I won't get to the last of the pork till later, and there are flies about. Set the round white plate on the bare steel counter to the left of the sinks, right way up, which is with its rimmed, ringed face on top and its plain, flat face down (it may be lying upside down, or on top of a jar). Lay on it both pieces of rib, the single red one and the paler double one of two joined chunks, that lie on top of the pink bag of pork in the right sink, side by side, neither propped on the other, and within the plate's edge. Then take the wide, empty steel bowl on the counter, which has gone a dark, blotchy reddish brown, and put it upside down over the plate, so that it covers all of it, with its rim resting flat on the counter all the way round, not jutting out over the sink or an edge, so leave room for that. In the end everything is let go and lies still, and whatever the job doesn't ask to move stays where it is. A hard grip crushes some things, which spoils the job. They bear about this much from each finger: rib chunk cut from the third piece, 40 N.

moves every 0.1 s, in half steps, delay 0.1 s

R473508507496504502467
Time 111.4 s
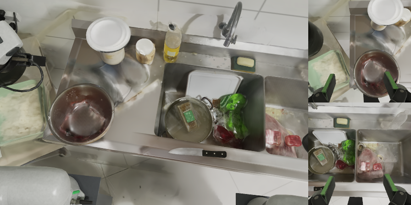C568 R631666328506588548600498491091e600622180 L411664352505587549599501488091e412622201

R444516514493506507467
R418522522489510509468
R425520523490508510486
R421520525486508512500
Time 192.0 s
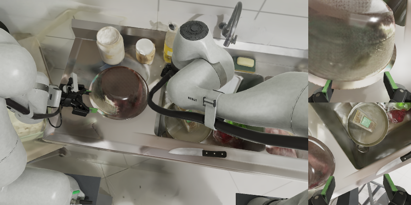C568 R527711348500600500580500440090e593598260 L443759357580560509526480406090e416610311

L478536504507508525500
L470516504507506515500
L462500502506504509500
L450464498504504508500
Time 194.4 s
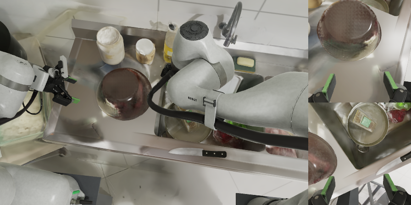C568 R527711348500600500580500440090e593598260 L431730356561579507526488404090e410595270

hold
hold
hold
hold
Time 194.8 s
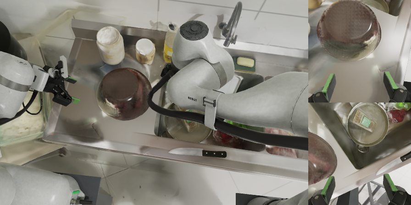C568 R527711348500600500580500440090e593598260 L431730356561579507526488404090e410595270

hold
hold
hold
hold
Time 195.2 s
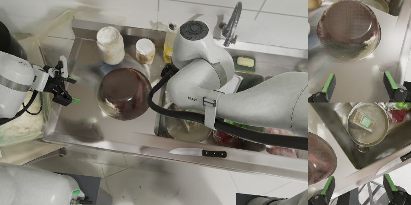C568 R527711348500600500580500440090e593598260 L431730356561579507526488404090e410595270

hold
hold
hold
hold
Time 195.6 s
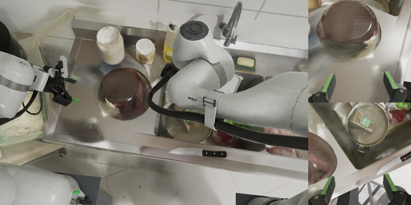C568 R527711348500600500580500440090e593598260 L431730356561579507526488404090e410595270

done
